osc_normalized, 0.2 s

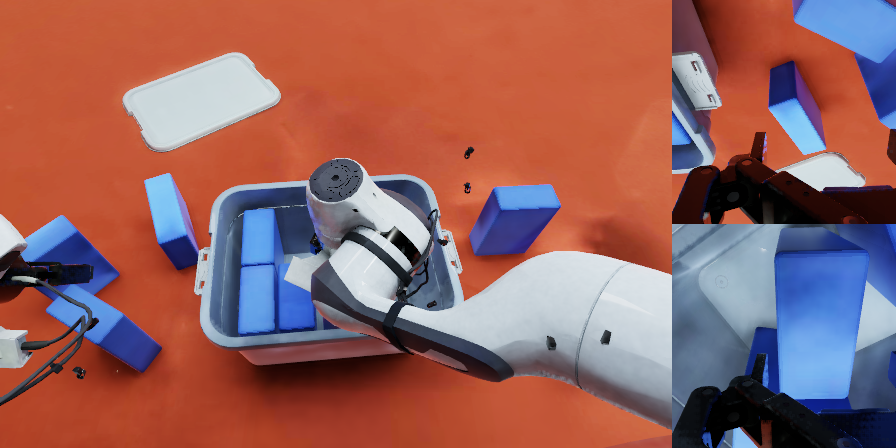R 437 -31 269, 15 -8 -99, 41 91 -1, 88. L 353 435 404, 48 -1 -88, 0 100 -2, 88. Camera 66 -9 980, 56 1 -83, 2 -100 0

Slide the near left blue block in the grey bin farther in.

[-0.003, -0.012, -0.114, 0.000, 0.000, 0.000, -1.00, 0.059, -0.010, -0.059, 0.106, -0.005, -0.156, -1.00]
